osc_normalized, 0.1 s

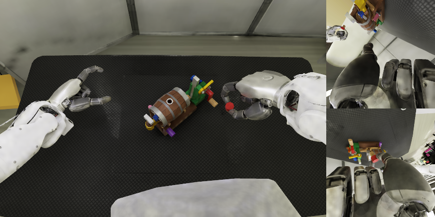R 436 -122 245, -2 30 -95, -98 -21 -4, 18, tips -38 -84 196, -36 -107 196, -18 -77 99, 1 -78 93, 19 -85 82. L 545 252 149, 29 -82 -50, 95 32 2, 93, tips -63 48 198, -64 156 197, -21 74 101, -1 77 95, 18 83 84. Camera 176 52 786, 42 0 -91, 1 -100 0

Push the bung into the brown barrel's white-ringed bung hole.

[0.097, 0.152, -0.067, 0.043, 0.013, 0.009, 1.00, 0.000, 0.000, 0.000, 0.000, 0.000, 0.000, 0.000, 0.000, 0.000, 0.000, 0.000, 0.000, 0.000, 0.000, 0.000, 0.000, 0.000, 0.000, 0.000, 0.000, 0.000, -0.99, 0.000, 0.000, 0.000, 0.000, 0.000, 0.000, 0.000, 0.000, 0.000, 0.000, 0.000, 0.000, 0.000, 0.000, 0.000]
